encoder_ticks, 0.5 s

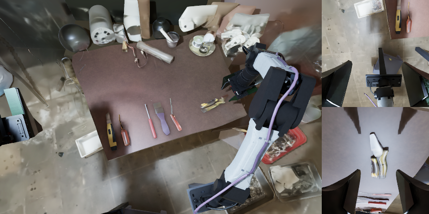R joints -32 135 99 -52 0 49, 374 -423 67, 3 -2 -100, -99 -16 -3, 62. L joints 10 84 109 -86 6 10, 274 257 406, 48 -3 -88, -3 -100 1, 87. Camera 93 -34 800, 37 -9 -93, -25 -97 0
1683,3579,3170,1457,2046,2601,62,2163,3008,3288,1066,2117,2164,87

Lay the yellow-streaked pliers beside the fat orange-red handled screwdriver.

1676,3604,3172,1462,2041,2602,63,2163,3008,3288,1066,2117,2164,87
